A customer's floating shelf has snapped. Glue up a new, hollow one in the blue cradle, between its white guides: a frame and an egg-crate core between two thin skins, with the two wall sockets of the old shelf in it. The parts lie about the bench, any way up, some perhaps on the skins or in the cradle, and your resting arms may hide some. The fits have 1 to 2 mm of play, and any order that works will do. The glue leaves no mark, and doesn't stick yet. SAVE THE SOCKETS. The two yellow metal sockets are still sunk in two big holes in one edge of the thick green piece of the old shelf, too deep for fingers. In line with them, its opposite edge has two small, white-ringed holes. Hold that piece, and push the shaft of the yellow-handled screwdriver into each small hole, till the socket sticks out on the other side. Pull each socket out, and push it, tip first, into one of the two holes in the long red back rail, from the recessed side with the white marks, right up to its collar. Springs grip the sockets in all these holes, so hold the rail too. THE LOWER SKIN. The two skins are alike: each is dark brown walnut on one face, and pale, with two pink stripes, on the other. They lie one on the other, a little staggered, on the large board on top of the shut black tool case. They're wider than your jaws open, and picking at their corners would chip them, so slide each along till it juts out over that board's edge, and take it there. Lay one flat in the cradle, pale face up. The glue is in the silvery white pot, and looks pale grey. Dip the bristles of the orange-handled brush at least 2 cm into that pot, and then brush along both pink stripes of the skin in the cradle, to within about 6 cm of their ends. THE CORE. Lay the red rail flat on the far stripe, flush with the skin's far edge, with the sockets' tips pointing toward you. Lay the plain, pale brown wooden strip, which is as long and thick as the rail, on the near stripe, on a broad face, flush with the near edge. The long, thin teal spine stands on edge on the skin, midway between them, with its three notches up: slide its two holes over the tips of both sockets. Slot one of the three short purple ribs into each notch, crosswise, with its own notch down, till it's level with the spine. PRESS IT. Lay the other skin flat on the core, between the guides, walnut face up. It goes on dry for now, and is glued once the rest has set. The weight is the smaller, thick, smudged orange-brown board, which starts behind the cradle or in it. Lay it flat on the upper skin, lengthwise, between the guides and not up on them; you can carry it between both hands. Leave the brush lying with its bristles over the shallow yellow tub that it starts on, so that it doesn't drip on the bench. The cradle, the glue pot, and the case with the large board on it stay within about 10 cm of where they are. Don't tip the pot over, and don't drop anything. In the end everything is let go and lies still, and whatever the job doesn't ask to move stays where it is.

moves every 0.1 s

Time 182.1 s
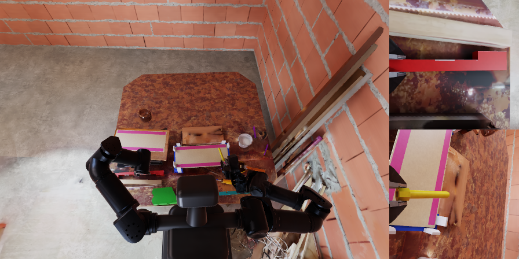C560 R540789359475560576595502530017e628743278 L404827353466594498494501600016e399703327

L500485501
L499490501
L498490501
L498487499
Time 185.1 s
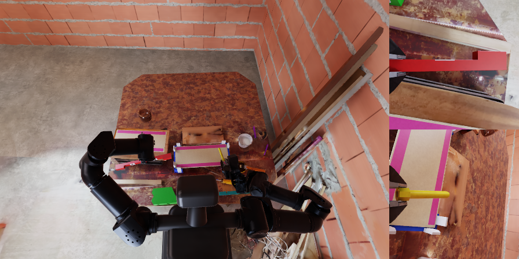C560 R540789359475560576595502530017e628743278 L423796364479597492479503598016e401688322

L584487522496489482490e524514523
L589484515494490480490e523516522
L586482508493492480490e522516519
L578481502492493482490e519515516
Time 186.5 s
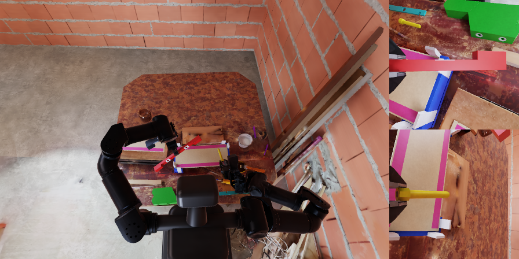C560 R537791358472561574596512526017e626748278 L471785370521595478468528590016e412697333

R459510498490508525490e479544500
R443509496487508530490e470552504
R427505493485507534490e461556510
R414498490483504534490e453555517
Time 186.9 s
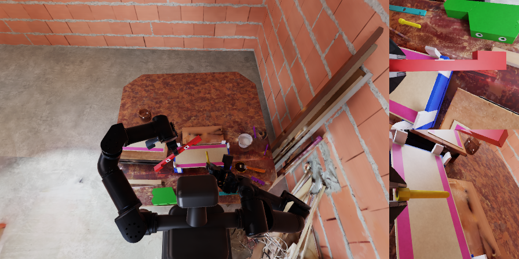C560 R513795355454561564583555508017e614767279 L471785370521595478468528590016e412697333

R405491483482499532490e447550523
R402482478484496529490e445542527
R408478472485493524490e446532528
R420478469487491519490e452523526
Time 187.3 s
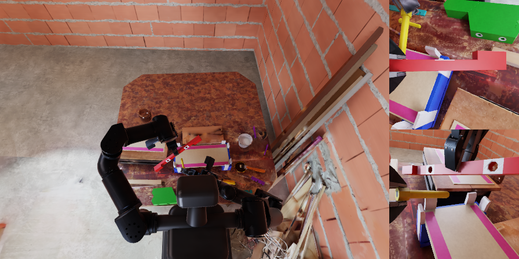C560 R477789343429554546558581493017e594783288 L471785370521595478468528590016e412697333

R439480474491493513490e462515521
R463486483495495507490e476508514
R484493492499497503490e489503506
R496498499
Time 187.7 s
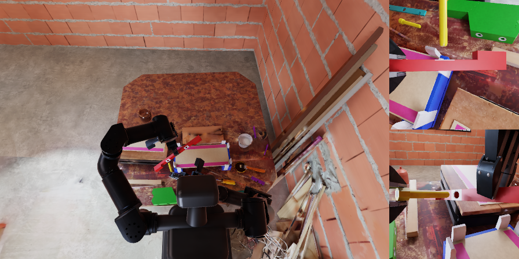C560 R464785337422550538551586491017e585786292 L471785370521595478468528590016e412697333

hold
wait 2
R498501504
R498503507
R498503509
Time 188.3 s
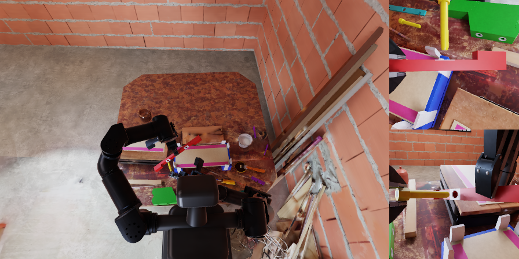C560 R464786338422550538551586491017e584786293 L471785370521595478468528590016e412697333

R498501508
R499500506
R499500505
R498501506
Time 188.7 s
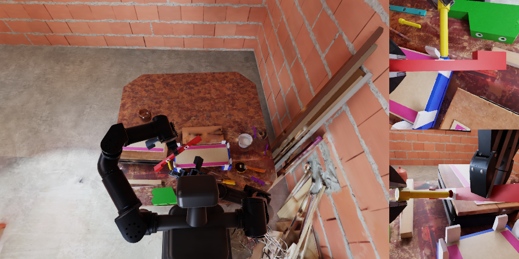C560 R463787340422550538551586491017e584786294 L471785370521595478468528590016e412697333

R499500504
R499500504
R498500505
R499500505
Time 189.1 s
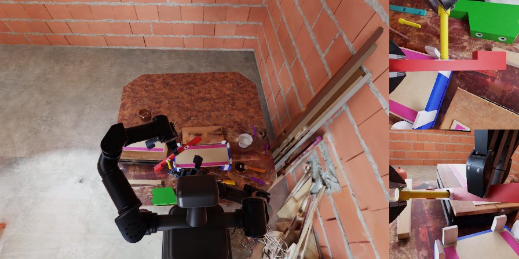C560 R462787342422550538551586491017e583786295 L471785370521595478468528590016e412697333

R500499502
hold
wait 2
R498501507
R496503513
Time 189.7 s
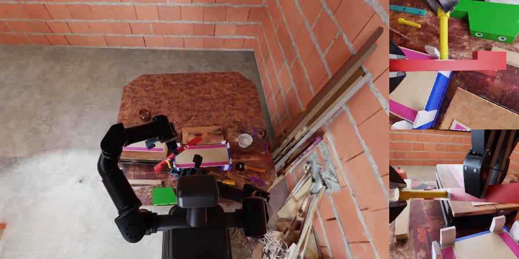C560 R462788343422550538551586491017e582786296 L471785370520595478468527591016e412697333

R495505517
R495505517
R496504518
R496504517
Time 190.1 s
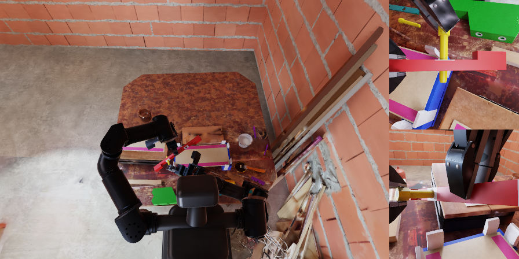C560 R459790350422550537551586491017e580785300 L471785370521595478468528591016e412697333

R497503511
R498502510
R497502510
R497502510
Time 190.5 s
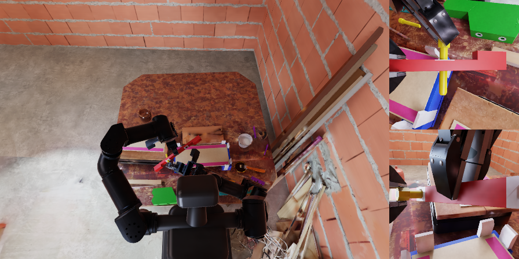C560 R458791353422550538551586491017e578785302 L471785370521595478468528590016e412697333

R498501508
R499501506
R499501506
R499501507
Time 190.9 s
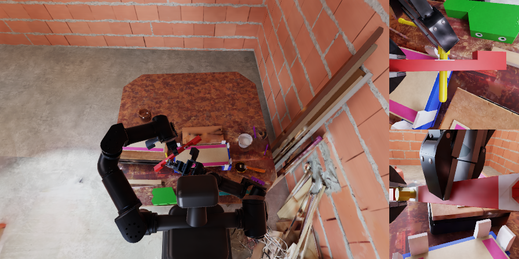C560 R457791355422550537551586491017e578785303 L471785370521595478468528590016e412697333

R499501505
R499501505
R499501506
R499500504
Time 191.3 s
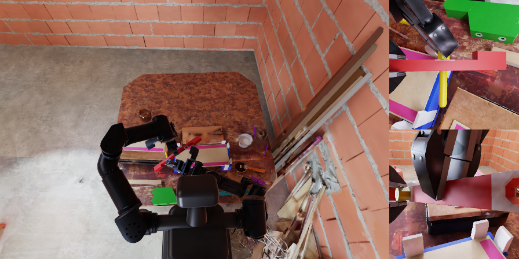C560 R457792357422550538551586491017e577784304 L471785370521595478468528590016e412697333

R499500502
hold
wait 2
R500500501500500500514
R500500501500500500513
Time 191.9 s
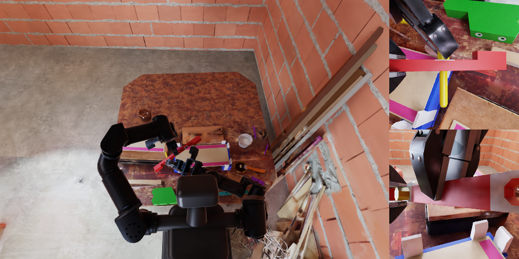C560 R457792357422550538551586491022e577784304 L471785370521595478468528590016e412697333

R500500501500500500510
hold
hold
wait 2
R506496496
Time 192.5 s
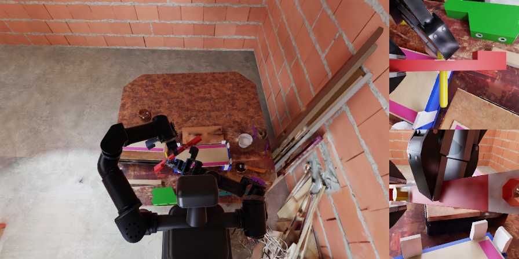C560 R457791357422550538551586491028e577784304 L471785370521595478468528590016e412697333

R512492493
R517490491
R519490491
R512494494
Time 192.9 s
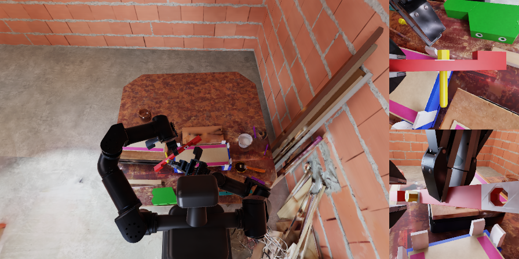C560 R462787355422550537551586492028e582783302 L471785370521595478468528590016e412697333

R505499498
hold
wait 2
R499498498503499499500e502499502
R494492493510493498500e506494509
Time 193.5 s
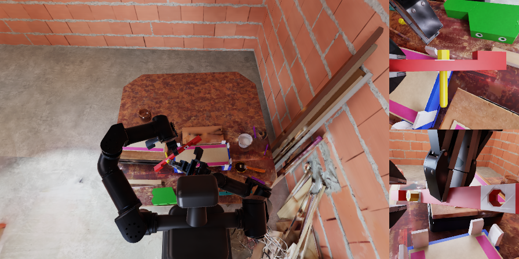C560 R463786353421549538551586496028e584782303 L471785370521595478468528590016e412697333

R489485484520485497500e511486519
R488484475529478494500e517477527
R491492464534471490500e522468532
R500506457536465487500e525461534
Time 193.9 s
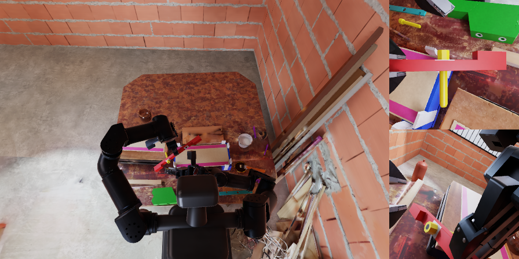C560 R459782340413541526549572549028e590773313 L471785370521595478468528590016e412697333

R516524455535462482500e528454532
R537542460532462476500e529448527
R558553471528464472500e529445521
R578557486523469469500e529444514
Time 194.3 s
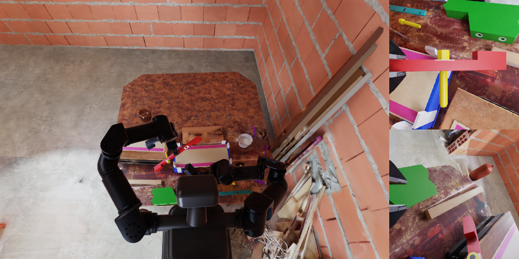C560 R477801324422563501523527593028e601753323 L471785370521595478468528590016e412697333

R592553499517474467500e528447506
R598543510513480468500e525452500
R594530517510487471500e521458496
R583518517507492475500e517466494
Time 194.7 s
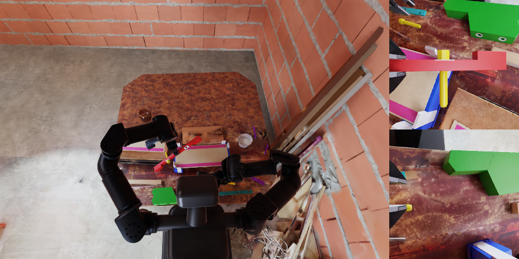C560 R515818328456590497502505600028e610736323 L471785370521595478468528590016e412697333

R562508515504496481500e512476494
R537503510502498489500e506486496
R514500505502499496500e503494498
R504500501
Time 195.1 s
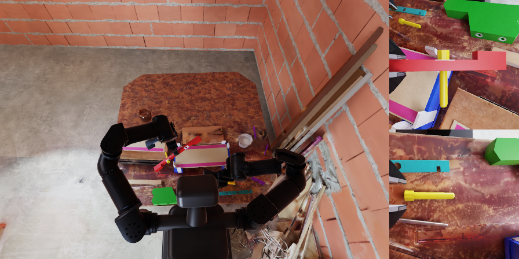C560 R527819332469595499500500600028e613730322 L471785370521595478468528590016e412697333

hold
hold
hold
R500507501500500500511
